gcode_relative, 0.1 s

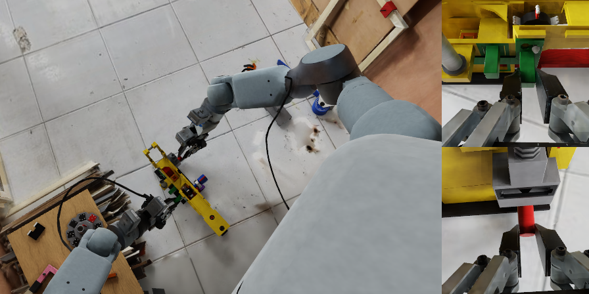R 443 -158 22, 13 63 -77, 98 -19 1, 16. L 356 -33 56, -14 -75 -65, -98 17 1, 14. Camera 124 44 1181, 19 -26 -95, -80 -60 0

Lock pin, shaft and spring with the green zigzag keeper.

T1 G91 G1 X0.0 Y0.0 Z0.0 A0.0 B0.0 C0.0 S0.0
T2 G91 G1 X-0.4 Y0.1 Z0.1 A0.0 B0.0 C0.0 S0.0
